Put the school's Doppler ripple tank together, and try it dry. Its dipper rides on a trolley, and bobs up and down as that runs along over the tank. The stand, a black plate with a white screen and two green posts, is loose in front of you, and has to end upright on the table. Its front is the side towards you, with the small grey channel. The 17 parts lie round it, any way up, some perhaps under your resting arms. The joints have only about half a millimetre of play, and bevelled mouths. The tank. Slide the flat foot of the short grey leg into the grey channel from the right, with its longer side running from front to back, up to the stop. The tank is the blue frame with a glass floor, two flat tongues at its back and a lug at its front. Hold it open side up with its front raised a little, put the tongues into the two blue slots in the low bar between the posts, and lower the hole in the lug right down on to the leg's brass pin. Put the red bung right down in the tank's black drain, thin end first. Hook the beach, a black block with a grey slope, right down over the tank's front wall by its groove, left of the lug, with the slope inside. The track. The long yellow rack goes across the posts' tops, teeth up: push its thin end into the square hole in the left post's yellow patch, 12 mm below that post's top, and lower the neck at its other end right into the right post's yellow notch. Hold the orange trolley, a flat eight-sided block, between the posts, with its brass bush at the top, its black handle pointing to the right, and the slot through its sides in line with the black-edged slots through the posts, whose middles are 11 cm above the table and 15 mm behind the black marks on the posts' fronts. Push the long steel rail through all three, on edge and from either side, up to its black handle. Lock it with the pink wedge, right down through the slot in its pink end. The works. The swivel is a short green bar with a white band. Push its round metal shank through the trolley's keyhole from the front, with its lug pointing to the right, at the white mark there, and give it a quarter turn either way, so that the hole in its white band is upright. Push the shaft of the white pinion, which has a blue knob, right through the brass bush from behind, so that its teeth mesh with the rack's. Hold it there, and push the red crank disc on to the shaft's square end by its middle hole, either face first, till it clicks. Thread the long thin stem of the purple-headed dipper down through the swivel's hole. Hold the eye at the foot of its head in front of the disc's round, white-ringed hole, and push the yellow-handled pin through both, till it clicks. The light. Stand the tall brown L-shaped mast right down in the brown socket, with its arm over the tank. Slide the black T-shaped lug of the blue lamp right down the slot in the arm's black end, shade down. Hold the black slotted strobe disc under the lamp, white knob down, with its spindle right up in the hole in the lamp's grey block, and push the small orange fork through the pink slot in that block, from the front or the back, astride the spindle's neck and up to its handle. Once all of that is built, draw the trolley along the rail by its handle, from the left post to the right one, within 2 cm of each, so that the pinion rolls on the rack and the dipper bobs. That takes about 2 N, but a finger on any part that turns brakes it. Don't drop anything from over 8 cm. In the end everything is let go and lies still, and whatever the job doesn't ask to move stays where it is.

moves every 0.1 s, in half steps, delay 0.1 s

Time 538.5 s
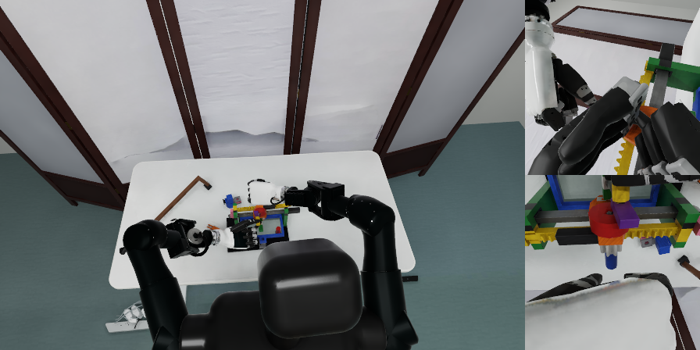C555 R495751396494589546400498492025e567673335 L497758374572469562532594510010e423688328

R509526511 L492502506
R505518506 L492502506
R498508501 L492502506
R499504498e505510503 L492502506
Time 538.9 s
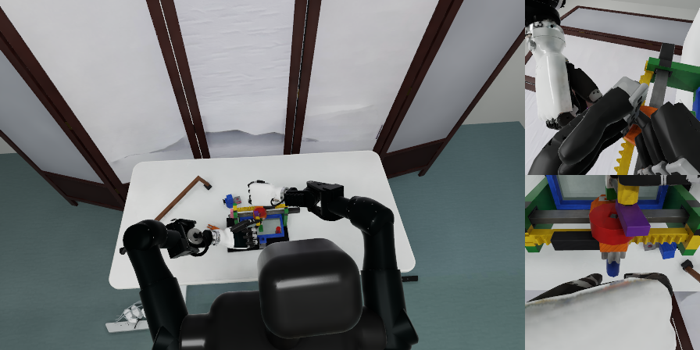C555 R496755398495588546400499491025e569678337 L497758374572469562532594510010e423688328

R499504498e507508502 L492502506
R504506502 L492502506
L492502506
L492502506
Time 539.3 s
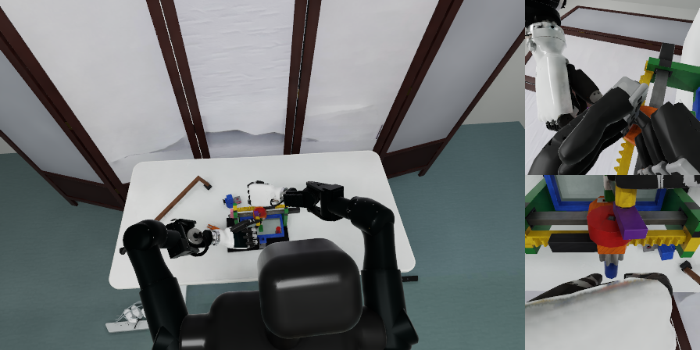C555 R496756398495589546400499491025e570679337 L497758374572469562532594510010e423688328

L492502506
L492502506
L492502506
L492502506
L492502506
L492502506
L492502506
R500506503 L492502506
R498512507 L492502506
R497516505 L492502506
R498512501e509522505 L492502506
R498510501e514522504 L492502506
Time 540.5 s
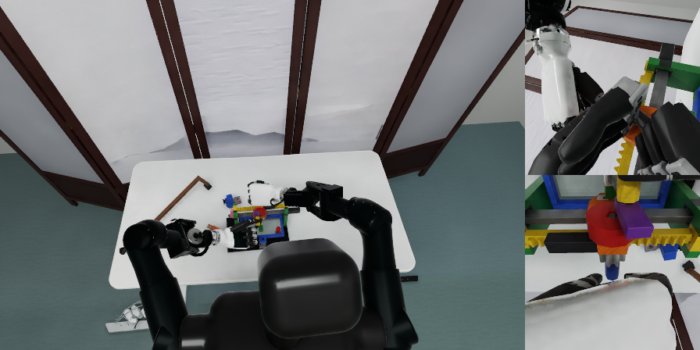C555 R496757399495588547400499491025e569681337 L497758374572469562532594510010e423688328

R506514508 L492502506
R504514507 L492502506
R498512504 L492502506
R496508501 L492502506
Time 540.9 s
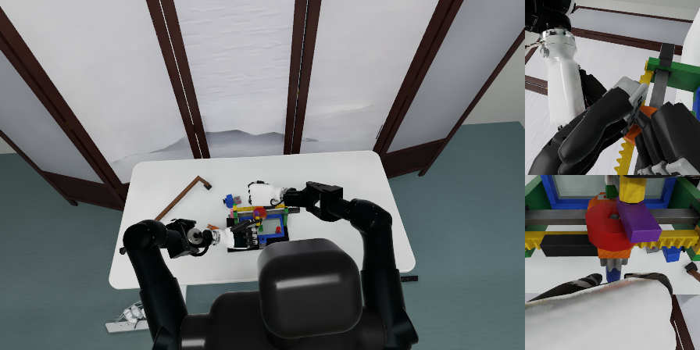C555 R496760400495588546400499491025e571685338 L497758374572469562532594510010e423688328

R496504498 L492502506
Re508510501 L492502506
Re508508501 L492502506
R506502501 L492502506
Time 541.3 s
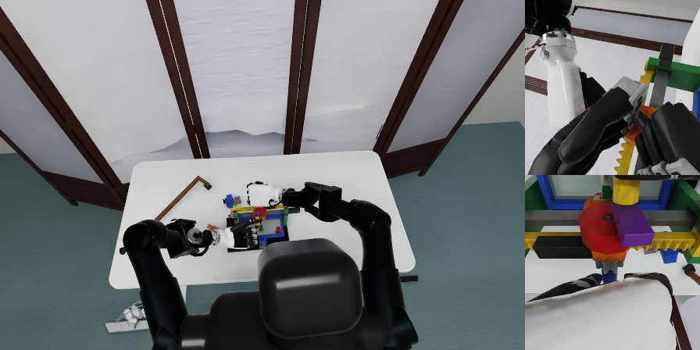C555 R495760400495588547400499491025e571686338 L497758374572469562532594510010e423688328

L494502508
L494502508
L492502506
L492502506
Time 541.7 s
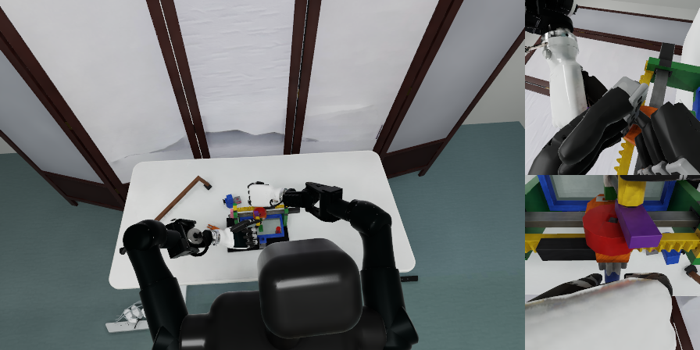C555 R496761400495589546400499491025e571686338 L497758374572469562532594510010e423688328

L494502508
L494502508
L492502506
L492502506
L494502508
R500502500498498501471 L494502508
R500502500498498501471 L492502506
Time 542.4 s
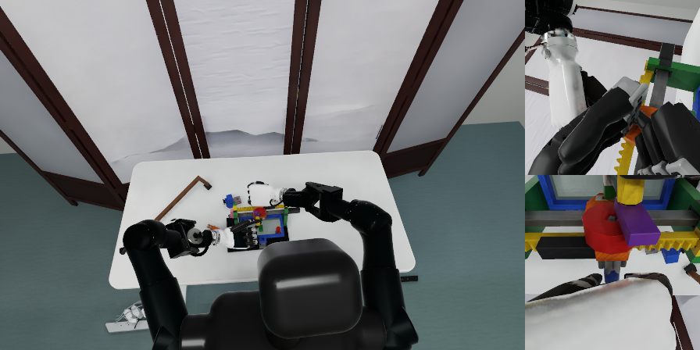C555 R496760400494589546400499491021e571687338 L497758374572469562532594510010e423688328

R501500502501500502488 L492502506
R500500500500500500488 L494502508
R500500500500500500488 L495502507
L494502505
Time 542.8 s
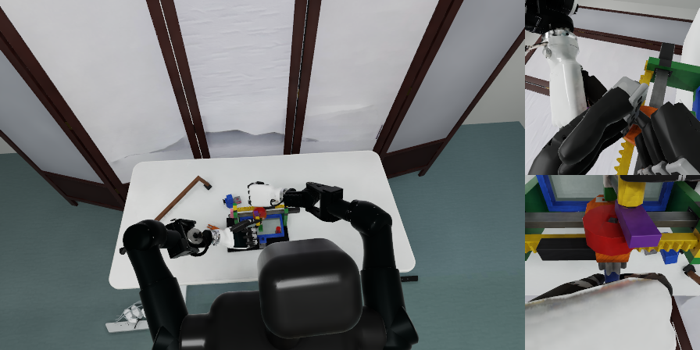C555 R496761400494589546400498490016e571687339 L496759375572470562532594510010e423688328

L494502505
L495502507
L495502507
L494502505
L494502505
L495502507
L495502507
L494502505
L494502505
L495502507
L495502507
L494502505
R498502494 L493500511
R495506491497498500490 L493498513
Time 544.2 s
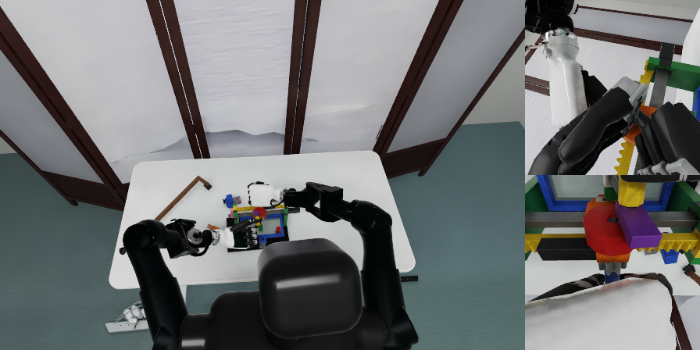C555 R496761400494588546400498490016e571687339 L496759375572470562532594510010e423688328

R497506490 L493498513
R496506488497496500490 L494498518503494500495
R493508485497494500490 L494496521503492500495
R493508485497494500490e511516501 L492494519498494501495
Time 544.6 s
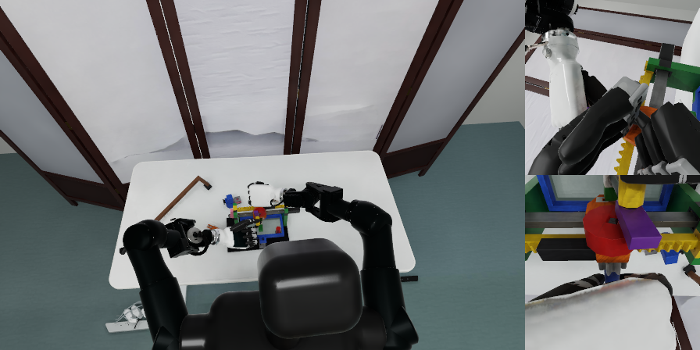C555 R496761400494589546401498490016e571687339 L497758375572470562532594509010e423688328

R493508485e511516501 L491494518493494501495
R498510488 L493496516501490502495
R497508487 L493498516511486501496
R497508487 L495502507513496500496
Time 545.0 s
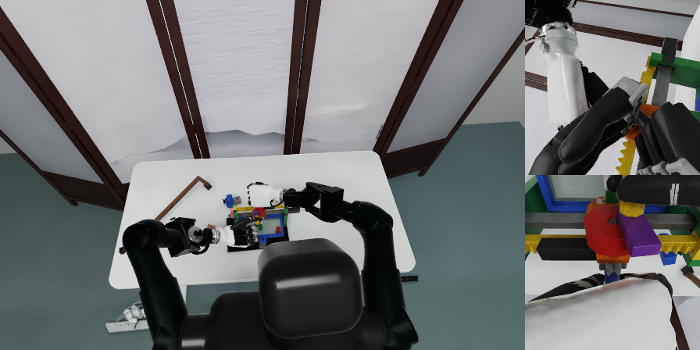C555 R495761400493589546401498489016e573689339 L496758377570470565531595510008e423688328

R497508487 L494504505511504501497
R496508488 L492504506501508502497
R496508488 L492502506493510501497
R496508488 L492502506496500501497
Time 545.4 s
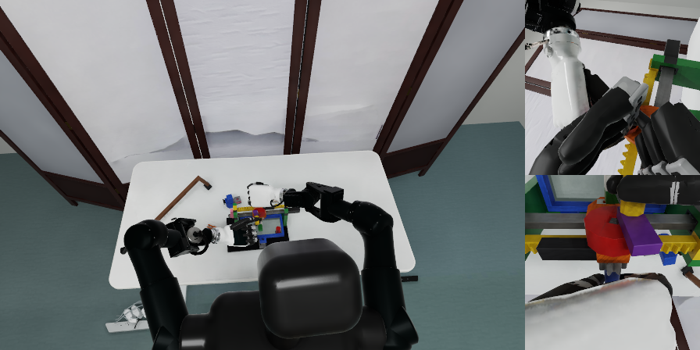C555 R495761400493589546401498489016e573689339 L496758376573468561532594512008e424689328

R496508488e508512501 L495502507500488503497
R496508488e508512501 L495504507500490503497
R498508488 L492502506
R497508490 L492502506
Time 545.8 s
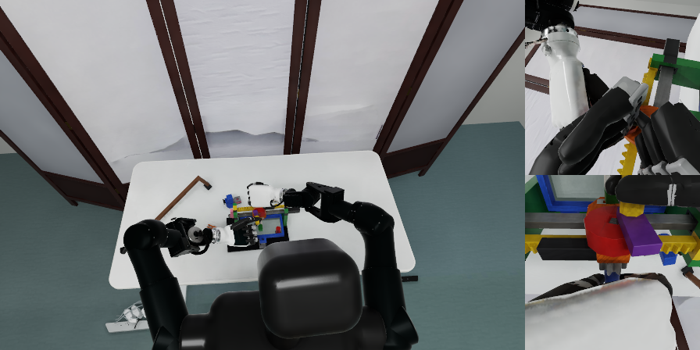C555 R495761400493588546401498489016e574690339 L497757377571469563532594511008e424688328

R496508488 L492504506
R496508488 L492504506
R496508488 L492502506
R496508488 L492502506
R496508488 L492504506
R496508488 L492504506
R496508488 L492502506
R497508490 L492502506
R496508488 L492504506
R496508488 L492504506
R498504494498498501490 L497502503500498500540
R500500500 L501500502500500500540
L503500497500502500524
L505500493499502498507
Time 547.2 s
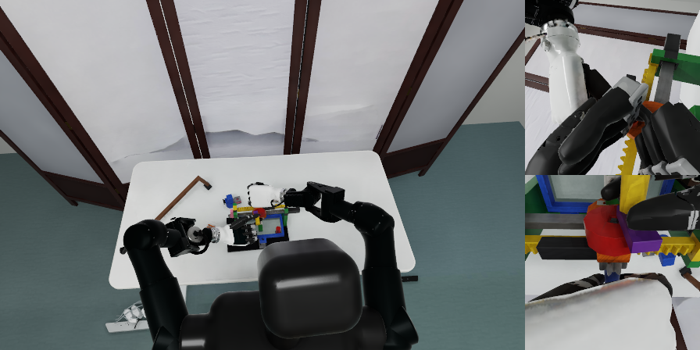C555 R495761400492589546401498488016e574690339 L496758378570469564531594512035e424688328

L502502490
L500504490
L502502470
L504500458
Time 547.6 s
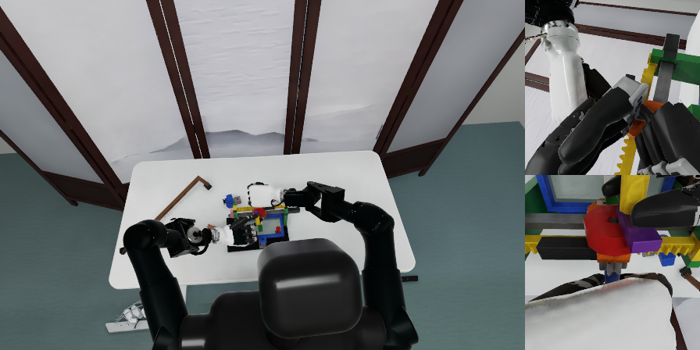C555 R495761400492589545401498488016e574690339 L495758377570469564531594512037e423688328

L506498467
L504496473
L506498472
L506498472
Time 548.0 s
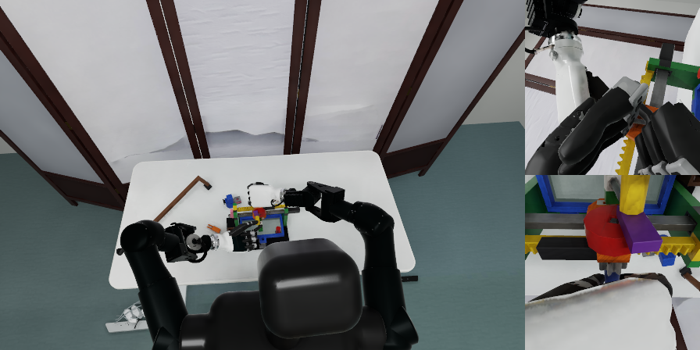C555 R495761400492589545401498488016e574690339 L495758371570469564531594512037e422687327

L505496478
L505496481
L505498481
L505498481
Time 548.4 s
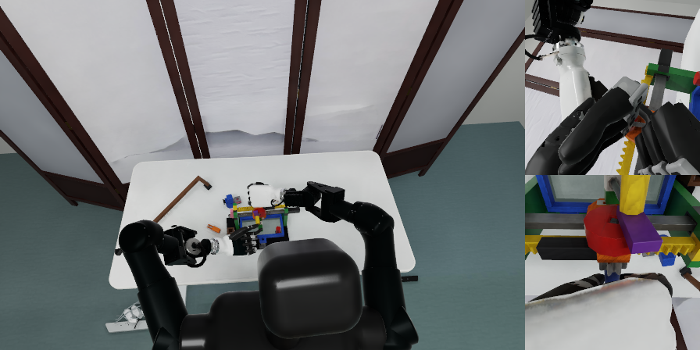C555 R495761400492589545401498488016e574690339 L496758367570469564531594512037e422687326

L505498481
L505498483
L504498489
L505496493
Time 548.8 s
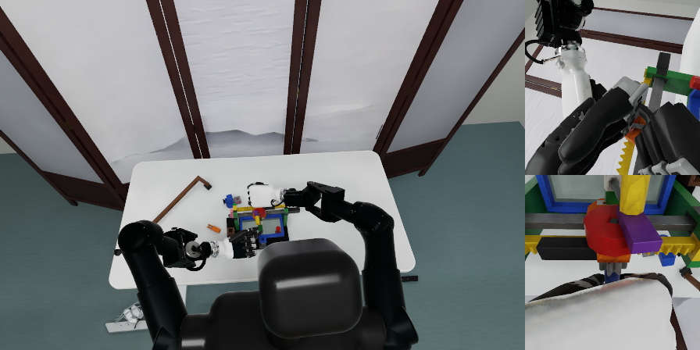C555 R495761400492589545401498488016e574690339 L496759365570469564531594512037e422686326

L505496493
L505498493
L505498493
L503498495
L502500496
hold
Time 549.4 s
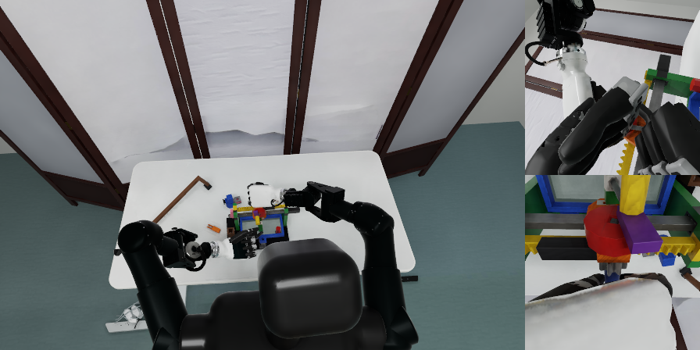C555 R495761400492589545401498488016e574690339 L496758365570469564532594511037e421686326

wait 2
R500500500502500499522
R500500500502500499522
R499500498500500500512
R500498503501502502505
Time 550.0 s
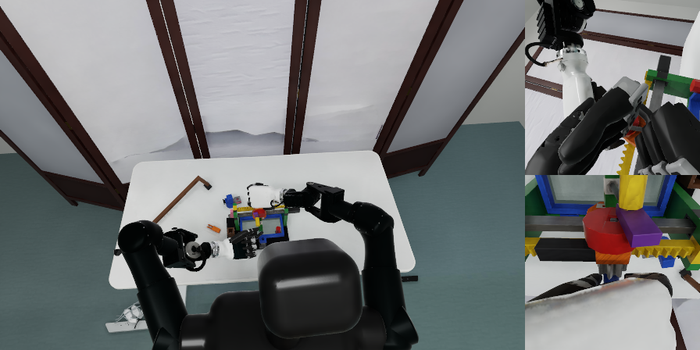C555 R495761399493589545401498488026e574690339 L496758364571469563532594511037e421686326

hold
hold
hold
hold
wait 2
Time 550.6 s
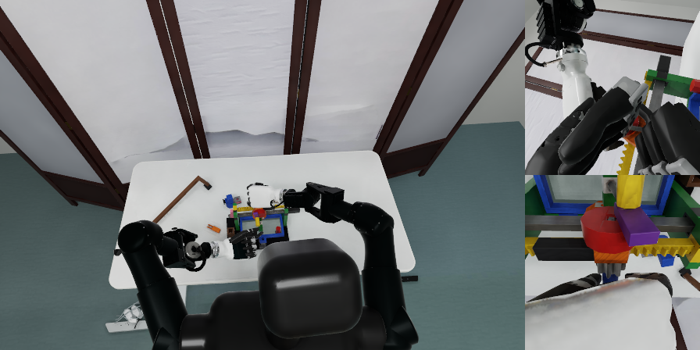C555 R495761399492589546401498488027e574690339 L496758364571469563532594511038e421686326

hold
R501478489500500500509 L486506496503508513491
R502458477500498500509 L470512491506514526490
R504438471493504511506 L439516498514520543500
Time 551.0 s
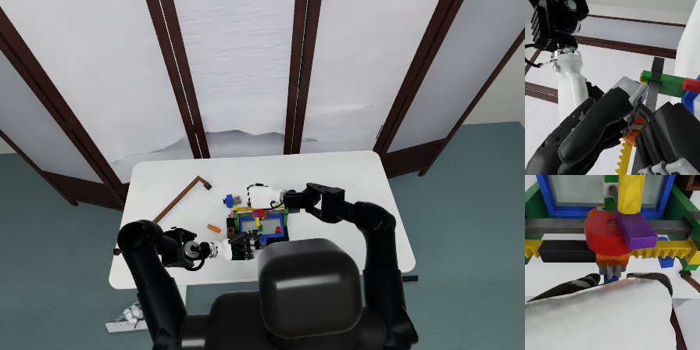C555 R495759397493589545401498488031e576688338 L494760363575473560526596511036e422684326

R511434466485510517500 L419520499517526556500
R517452473481512521500 L401516518522522559500
R517466483478514523500 L396512531524520558500
R520480484475514523500 L395510545524516555500
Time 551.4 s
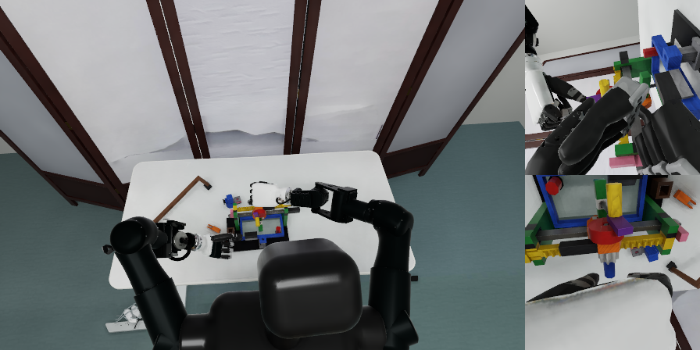C555 R497748391484592535401484496033e584683336 L476766362590501544489597520034e423673322

R523482484475514523500 L396508553526516551500e503474487
R525480487475516523500 L399508559526514548500e502486493
R528478487475516523500 L397508566525508547500
R533478486475516523500 L404506568525510547500
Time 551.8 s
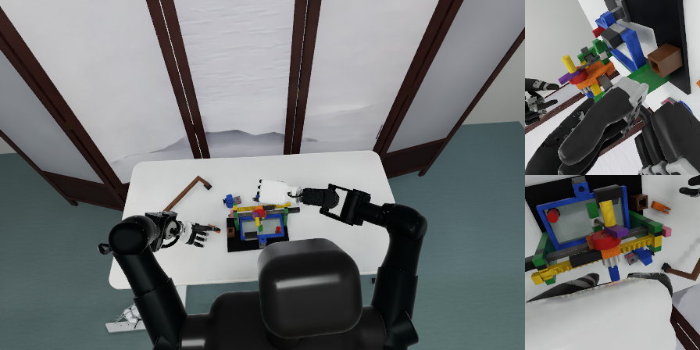C555 R501744387471593520406468511033e593684334 L454769373589528536458582539034e425668320

R537476488474516521500 L408506570525512547500
R541476490475516520500 L406508571524512548500
R545478492476516522500 L408510570519512549500
R548482489474518521500 L410506573519514552500
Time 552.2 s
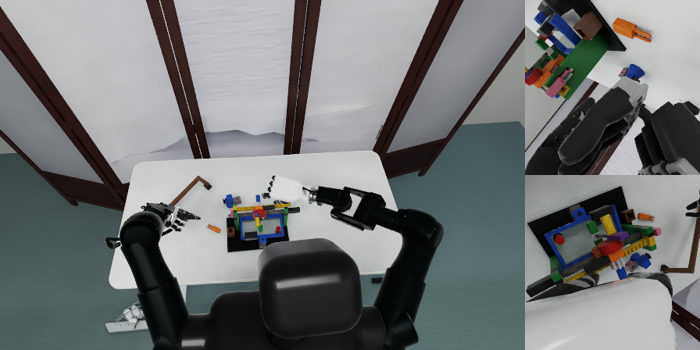C555 R507739384457590507414457528033e602685329 L433771387577552536437555555034e429670323

R551484490472518520500 L411502575521516555500e518532522
R553490485474516519500 L421494577523520556500e521534522
R554494484475516520500 L427488578520520556500
R549500481472516520500 L455496562514518543500
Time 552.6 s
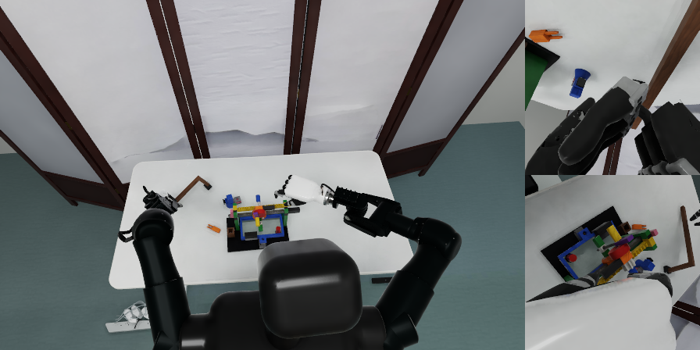C555 R517736381444583495425453547033e611686323 L414770403556574538430517569034e433676328

R548504479472514520500 L481508546511514530500
R539508476472514520500e536522465 L497518528505508516500
R534512475472514520500 L507522515502504506500
R530522470471514521500 L508518506
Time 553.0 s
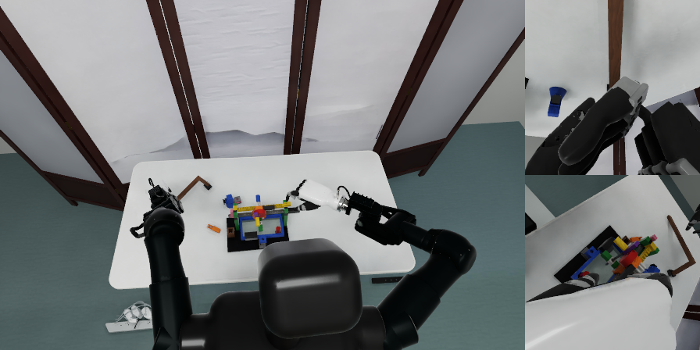C555 R525736377432572486438453563033e618689316 L409771411544581539434500575034e437683331

R526518471472514523500 L507512505
R518518472472512523500 L505504506
R513518474475512523500 L504500505
R508516475475514523500 L504498505
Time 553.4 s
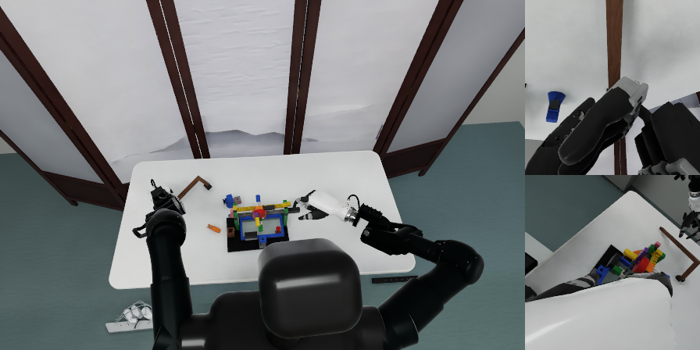C555 R529739371419556480452458577033e622693312 L410774411544581538435499576034e438685332

R507516474472514523500 L503498503
R505512478478512521500 L504500502
R505510483483510517500 L504500502
R502506490488508510500
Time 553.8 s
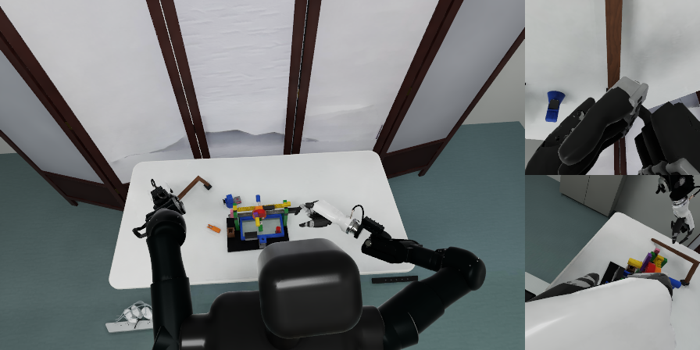C555 R530742366410539480466466588033e624696309 L410773412544581539435499576034e438685332

R502504493492506506500
R500500497497504505500
hold
hold
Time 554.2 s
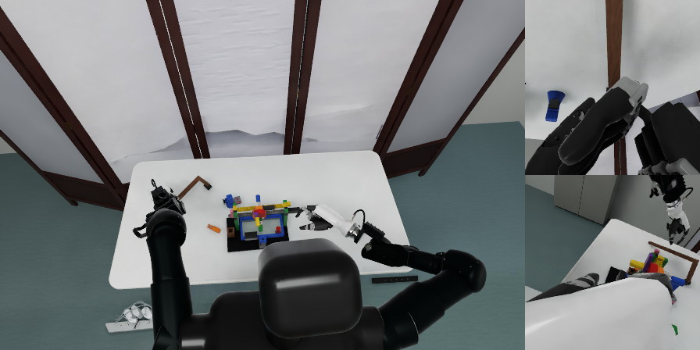C555 R531743365408534481470470591033e625697308 L410773412544581539435499576034e438685332

hold
hold
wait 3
L504514505
L509524508
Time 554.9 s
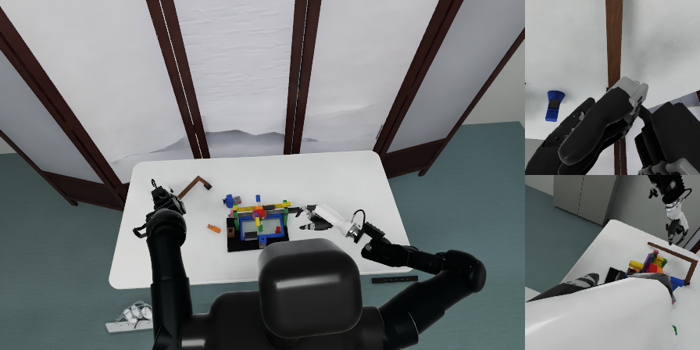C555 R531742365408534482471469591033e625697308 L411774412544581539435499576034e438686332

L509528505
L504516502
L503512503
L502512506
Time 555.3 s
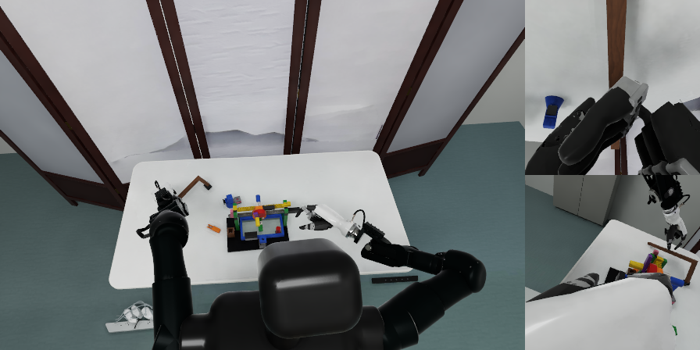C555 R530742365408534482471469591033e625697308 L412778413544581539435499576034e438690333

L504514505
L504514502
L504512502
L503510503
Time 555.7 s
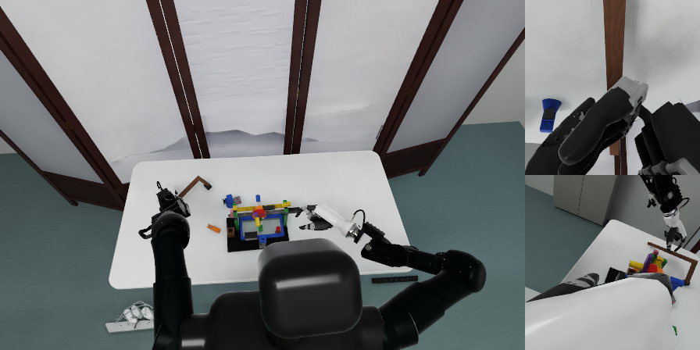C555 R530742365408534482471469591033e625697308 L413780414544581539435499576034e439692333

L503510503
L503508500
hold
hold
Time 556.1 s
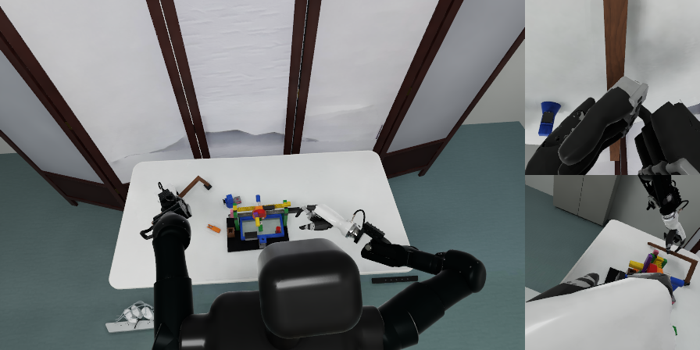C555 R530742365408534482471469591033e625697308 L414782414544581539435499576034e439694333

hold
L498500501500498500470
L500500500500498500470
L500500500499500498493
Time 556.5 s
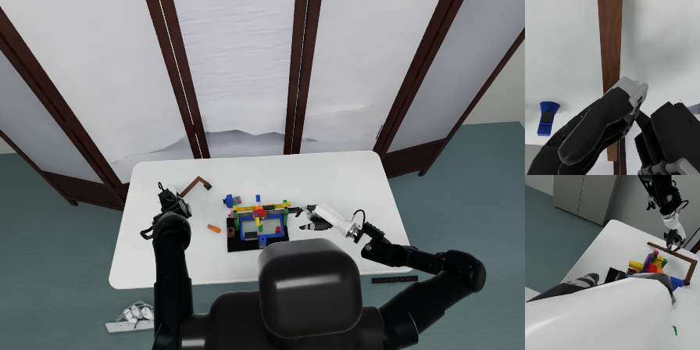C555 R530742365408534482471469591033e625697308 L413782414544581539434499575012e439694333

L500500500499500498493
L499500498500500500493
hold
hold
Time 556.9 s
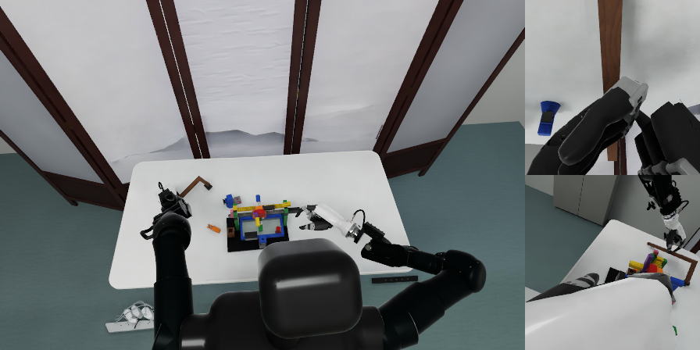C555 R530742365408534482471469591033e625697308 L414782414544581539434499576012e439694333

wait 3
L496476495
L492452494
L502432490507504489493
L519428482512508480493
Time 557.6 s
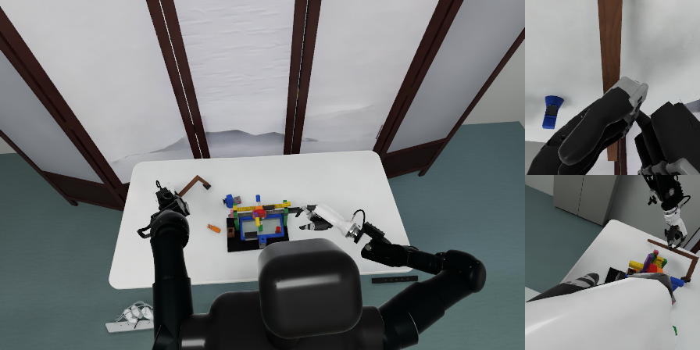C555 R530742365408534482471469591033e625697308 L414777413546580538435501576012e438688332

L543426467517514468493
L568426457523520455493
L575430449524520450493
L575432449524518450493
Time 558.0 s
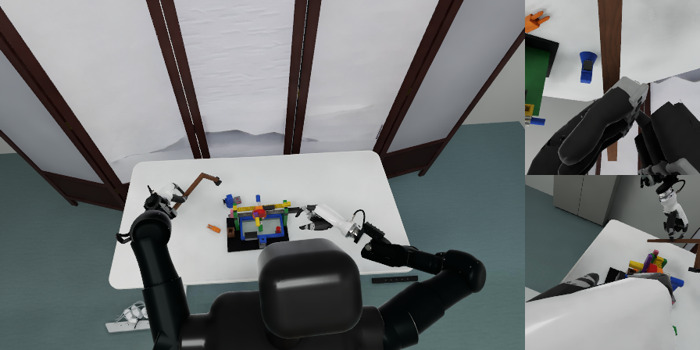C555 R530742365408534482471469591033e625697308 L426763405570560539447507585012e430675326

L576434448522518451493
L576436448522520451493e416502447
L578438450522520451493e413520447
L564440448522514451493
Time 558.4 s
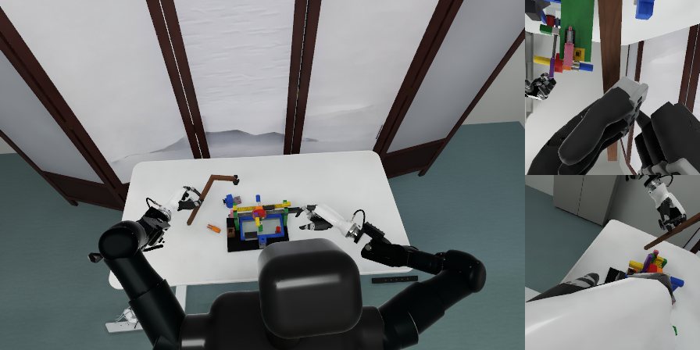C555 R530742365408534482471469591033e625697308 L445749394592523532466508594012e416672317

L571444445522516451493
L577446445522520451493e412588443
L549466452514514457493
L533492458508508465493
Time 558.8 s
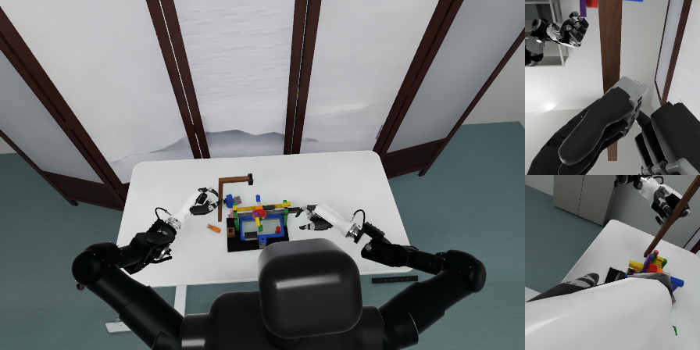C555 R530742365408534482471469591033e625697308 L463734383597484516484499599012e401684308

L524512473503504482493
L501536486496498495493
L499524496
L500518500
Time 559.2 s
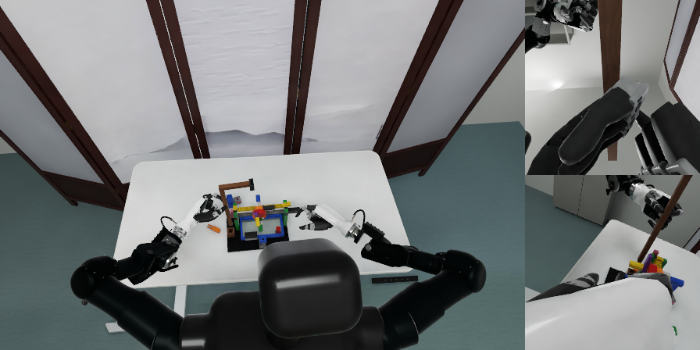C555 R530742365408534482471469591033e625697308 L467735378595472513486498599012e396695304

L498510501
L500504500e496512493
Le496510493
L496506501
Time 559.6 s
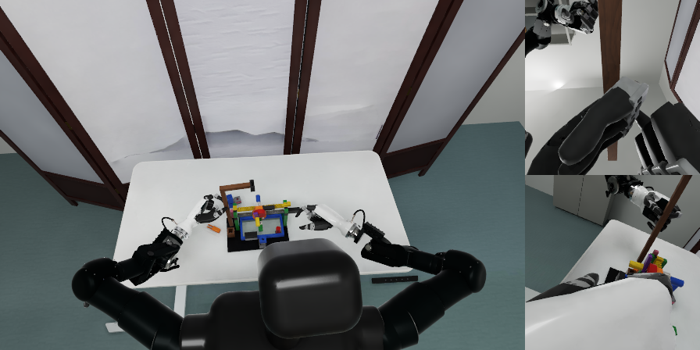C555 R530742365408534482471469591034e625697308 L468736378595472512487498599012e396697303

L498504501
hold
hold
hold
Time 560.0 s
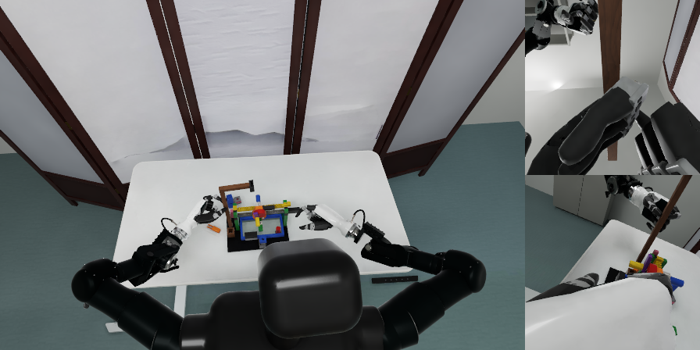C555 R530742365408534482471469591034e625697308 L467737378595472513486499599012e396698303

L500512500498502501493
L500524500
L500528497498504501493
L500526497e495528491
L500520500e493530485
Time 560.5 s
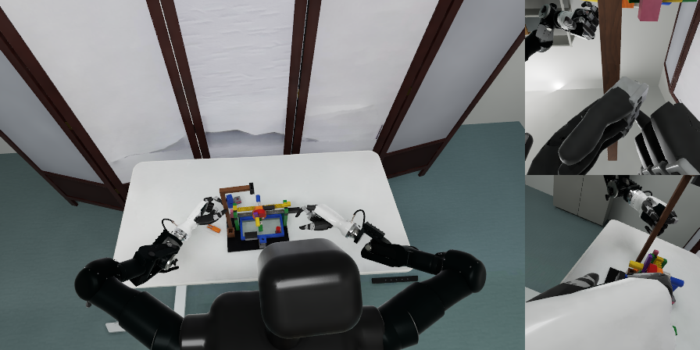C555 R530742365408534482471469591034e625697308 L468740379596473511488498599012e396700304

L495522497
L497518497497502503493
L502514499
L502516499e496526488
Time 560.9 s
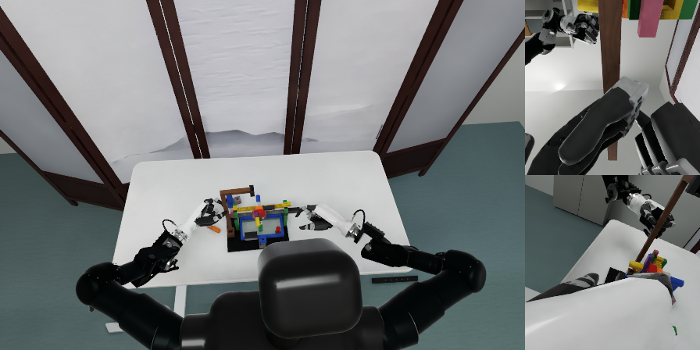C555 R530742365408534482471469591034e625697308 L467744378596474511489499599012e395704302

L502516499e495530484
L495520497
L499512496
hold
